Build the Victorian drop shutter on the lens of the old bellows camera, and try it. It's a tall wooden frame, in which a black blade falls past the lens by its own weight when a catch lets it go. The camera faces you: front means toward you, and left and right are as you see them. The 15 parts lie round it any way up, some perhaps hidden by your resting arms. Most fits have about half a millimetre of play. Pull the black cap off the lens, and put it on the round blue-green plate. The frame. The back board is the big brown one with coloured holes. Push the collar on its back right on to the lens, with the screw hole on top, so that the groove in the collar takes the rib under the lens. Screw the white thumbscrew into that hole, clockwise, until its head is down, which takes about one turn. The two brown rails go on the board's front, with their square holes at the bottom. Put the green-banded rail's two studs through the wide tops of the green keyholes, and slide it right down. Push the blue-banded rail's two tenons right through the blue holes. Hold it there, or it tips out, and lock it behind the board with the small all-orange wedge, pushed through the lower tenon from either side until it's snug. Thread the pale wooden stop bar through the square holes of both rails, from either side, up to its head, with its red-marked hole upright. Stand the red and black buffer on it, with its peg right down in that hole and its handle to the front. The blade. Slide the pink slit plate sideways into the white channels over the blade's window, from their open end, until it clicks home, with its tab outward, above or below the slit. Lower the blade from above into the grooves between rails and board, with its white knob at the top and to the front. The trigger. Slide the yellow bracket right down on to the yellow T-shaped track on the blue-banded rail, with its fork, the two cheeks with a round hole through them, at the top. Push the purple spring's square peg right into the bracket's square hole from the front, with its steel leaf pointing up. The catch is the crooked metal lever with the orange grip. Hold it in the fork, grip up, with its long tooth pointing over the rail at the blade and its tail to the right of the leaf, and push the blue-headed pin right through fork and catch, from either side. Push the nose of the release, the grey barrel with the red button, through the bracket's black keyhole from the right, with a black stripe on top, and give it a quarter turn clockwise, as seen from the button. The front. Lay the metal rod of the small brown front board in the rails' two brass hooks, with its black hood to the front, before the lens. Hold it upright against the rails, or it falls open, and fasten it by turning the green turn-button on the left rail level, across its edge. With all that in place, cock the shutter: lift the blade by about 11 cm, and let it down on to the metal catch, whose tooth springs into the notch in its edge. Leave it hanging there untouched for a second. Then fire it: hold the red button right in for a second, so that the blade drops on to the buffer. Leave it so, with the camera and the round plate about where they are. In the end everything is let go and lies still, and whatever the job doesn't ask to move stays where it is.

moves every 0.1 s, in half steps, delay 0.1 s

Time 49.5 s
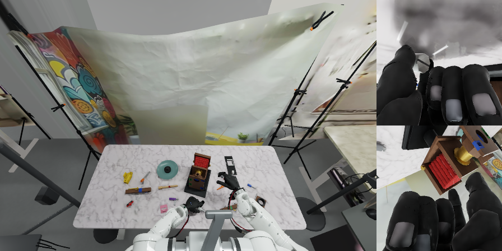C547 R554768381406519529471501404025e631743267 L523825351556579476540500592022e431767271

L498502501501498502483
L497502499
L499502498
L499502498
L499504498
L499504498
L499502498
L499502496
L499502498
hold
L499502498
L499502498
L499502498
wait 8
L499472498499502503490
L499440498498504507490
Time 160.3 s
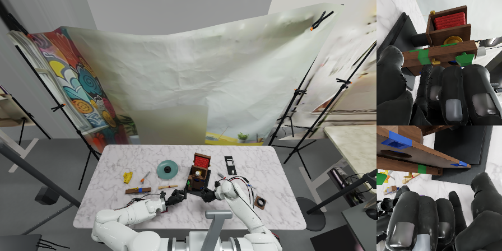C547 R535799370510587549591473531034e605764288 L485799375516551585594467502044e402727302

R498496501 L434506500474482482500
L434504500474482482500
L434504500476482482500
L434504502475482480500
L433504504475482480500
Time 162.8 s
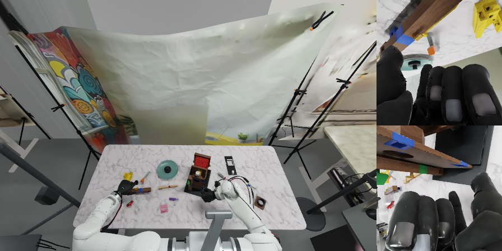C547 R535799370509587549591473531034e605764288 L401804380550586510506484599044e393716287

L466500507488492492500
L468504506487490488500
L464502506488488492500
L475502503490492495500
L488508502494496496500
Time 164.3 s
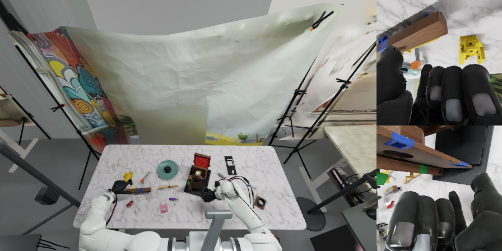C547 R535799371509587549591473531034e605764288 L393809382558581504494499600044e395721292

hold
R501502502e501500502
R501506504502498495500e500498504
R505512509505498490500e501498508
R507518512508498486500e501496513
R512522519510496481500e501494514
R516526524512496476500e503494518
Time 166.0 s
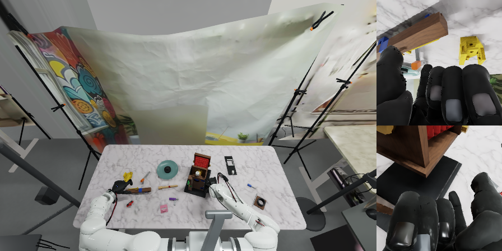C547 R551804399540521589533406507034e606756305 L393809381558581504494499600044e395721292

R522462562542476447500e507474534
R517454560543474445500e507470534
R506446555544470442500e509468533
R497444546546466441500e509468533
R487444539545466440500e510466531
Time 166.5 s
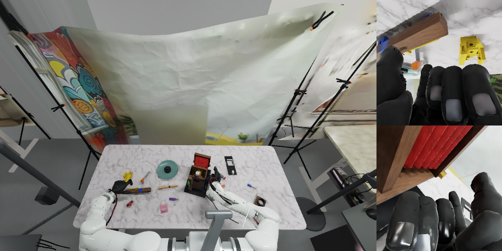C547 R552789415512466593487406468034e608749314 L393809381558581504494499600044e395721292

R479448529543464438500e507464529
R469450520543460438500e509462529
R468460510542460437500e510462526
R466474500540460437500e509462524
R467488491536458437500e511460522
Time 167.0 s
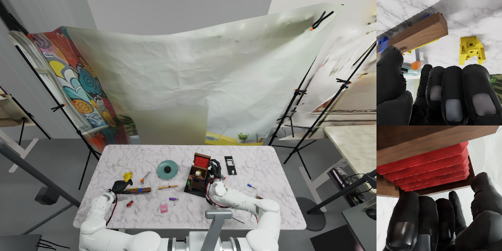C547 R545777419455443569462443427034e610739321 L393809381558581504494499600044e395721292

R454490481536454437500e511460522
R445496470534450438500e506460521
R443512458531446436500e505460519
R500500500500500500500
R500500500500500500500
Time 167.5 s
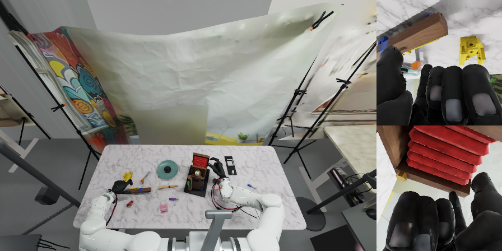C547 R548777420433451556457464417034e613733324 L393809381558581504494499600044e395721292

R469498480515476473500
R513508501504494488500
R507504502
R507502502
R504502500
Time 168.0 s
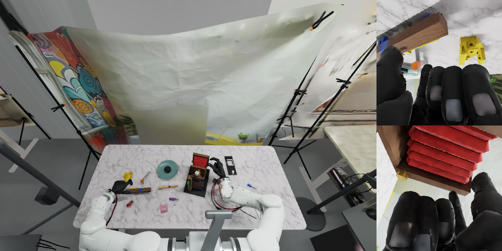C547 R544777418422456545463475411034e614733323 L393809381558581504494499600044e395721292

R504502500
R504504500
R531498490
R558492478500498496500
R547494482
R537488479502492489500
R544478470504484481500
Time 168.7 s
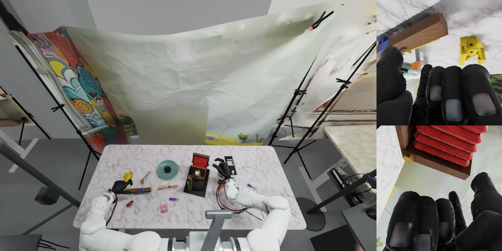C547 R552775414419459541465477409034e622728318 L393809381558581504494499600044e395721292

R557480476504488481500
R547468467504486477500
R551452454504482473500e562448433
R546452446506480472500e557452426
R527462442506480472500
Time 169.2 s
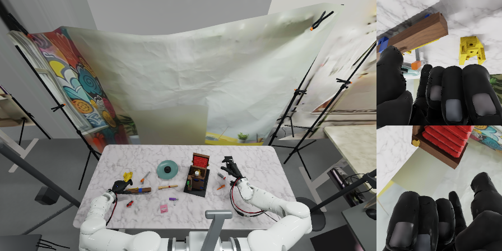C547 R567766404406478527475489404034e634717306 L393809381558581504494499600044e395721292

R510480464502488484500
R500492457502488484500
R490500435503482475500
R497500454502490482500
R487506456502490484500
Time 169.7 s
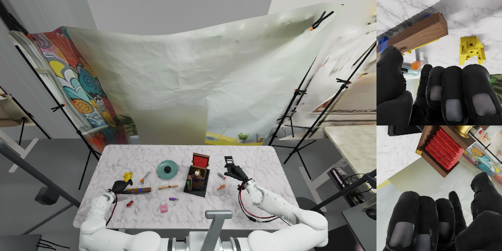C547 R567763392401495515485496401034e640710295 L393809381558581504494499600044e395721292

R479514441504484477500
R483514451502488482500
R487522462502486482500
R492538462504482473500
R504552477506482470500
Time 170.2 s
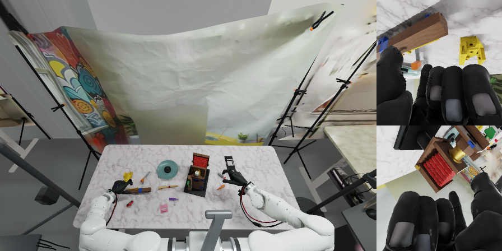C547 R563768380401516501499502400034e642709292 L393809381558581504494499600044e395721292

R510556492504480471500
R521564511504480471500
R528566521506482470500
R522546517503490480500e493516516
R522542519502492482500e491520516
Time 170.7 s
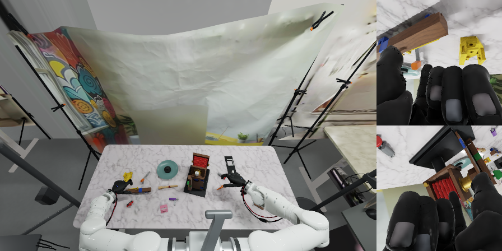C547 R566782381409539487516504401034e639711297 L393809381558581504494499600044e395721292

R525552527503488480500
R526552529504488481500
R531554529503490480500
R533560530504488477500
R529556525503488480500
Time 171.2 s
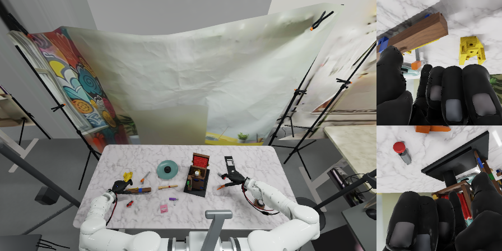C547 R570795388419555478529504404034e635715305 L393809381558581504494499600044e395721292

R526552524503490480500
R526550522503490480500
R522544519502492484500
R521538515501494487500
R514524508499496492500
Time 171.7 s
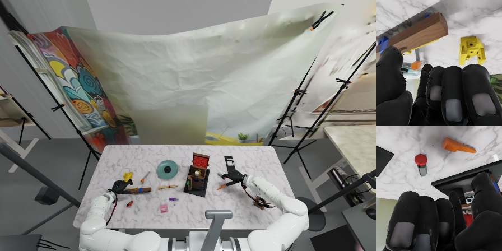C547 R575805394431567473538502408034e630719312 L393809381558581504494499600044e395721292

R505520502500498496500
R501524497500498496500
R500524496
R503520497499498496500
R503520497500498494500
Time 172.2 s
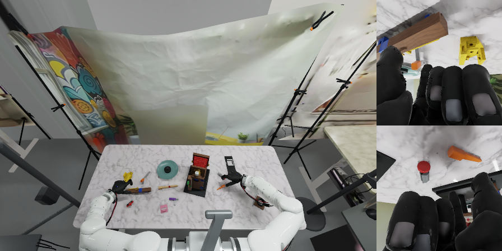C547 R575809394433569472540501408034e628721315 L393809381558581504494499600044e395721292

R501520497e497514497
R501518497499498496500e495516498
R502512499
R503506501
R504504499
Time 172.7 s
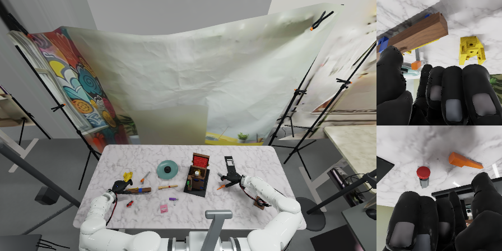C547 R574812394435570471541500409034e627723315 L393809381558581504494499600044e396721292

R503502497
R503502497
R504502499
R504504499
R504502499
R504502499
R504502499
R504502499
R504502499
R504502499
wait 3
L501518502
L499532503498498501500
L499536498
L497528499
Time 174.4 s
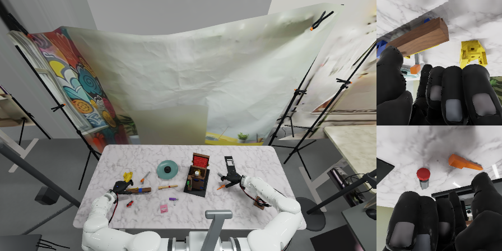C547 R574813394435570471541500409034e627723315 L394814382558581504493500600044e397724294

L497524499
L497520499
L497518497499498503500
L497514499
L499514498
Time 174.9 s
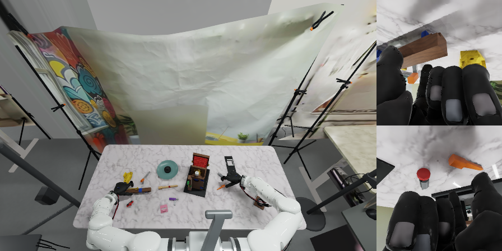C547 R574813394435570471541500409034e627723315 L393818382558582504493500600044e399728296

L499516498
L499514498
L499508498500500500460
L499502498500500500460
L499500498500500500472
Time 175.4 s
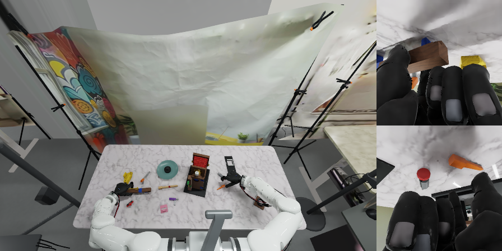C547 R574813394435570471541500409034e627723315 L393821382558582504492500600032e401730297

L499500498500500500472
L499502498500500500472
hold
hold
hold
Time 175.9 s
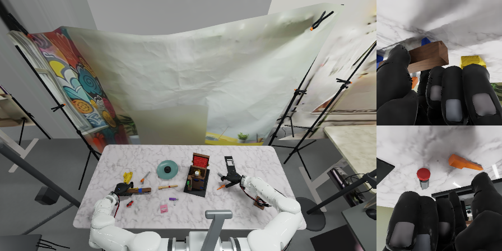C547 R574813394435570471541500409034e626724315 L393821382558581505492500600032e401730297

hold
R496522500
R494538500
R491538499
R496530500
R496524500
R497522499
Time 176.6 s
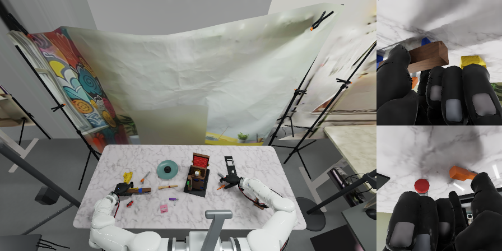C547 R573821394435570471541500409034e623728317 L394821382558581505492500600032e401730297

R497518499
R497516499500498500500
R496514500
R498514501
R497514499
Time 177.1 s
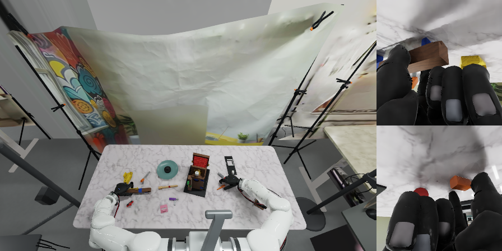C547 R573825393436571470542500409034e620731318 L394821382558581505492500600032e401730297

R497510499500500500467
R496504500500500500467
R499502503502500499490
R498502501502500499490
R498502501502500499490
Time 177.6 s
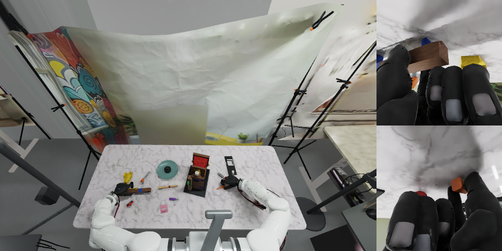C547 R573826393435570470542500409015e620731318 L394821382558581505492500600032e400729297

hold
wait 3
R498474501500502500490 L500468500503504503490
R498444501499504498490 L500436500507506506490
R492424495502510499490 L516432502514510509490
R478420487504514500490 L541452501519514510490
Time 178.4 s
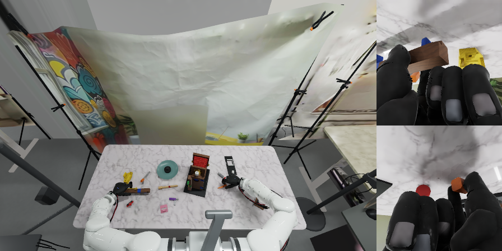C547 R575817393436572474537499407015e626725314 L393813380553585505497496600032e397723293

R474428478503514501490 L552466497518516508490
R471426475503514501490 L551470493517516511490
R474426471502514499490 L553472492517516511490
R474428471502514499490 L555472492518514508490
R472428472502514499490e527478449 L555474492519514510490
